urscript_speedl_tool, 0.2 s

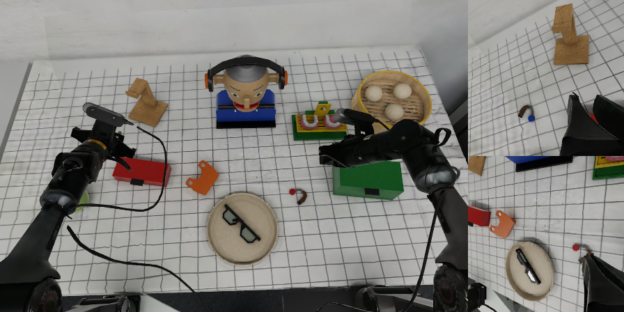R 198 677 319, -47 85 24, 88 46 9, 0. L -326 676 395, -10 69 72, 90 37 -23, 20. Camera 857, -3 90 44, 100 3 0

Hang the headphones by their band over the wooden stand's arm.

speedl(in_tool([0.000, 0.000, 0.000, 0.00, 0.00, 0.00]), a=5) # right
rq_move(255) # right
speedl(in_tool([0.095, -0.078, -0.001, 0.30, 0.49, 0.31]), a=5) # left
rq_move(201) # left
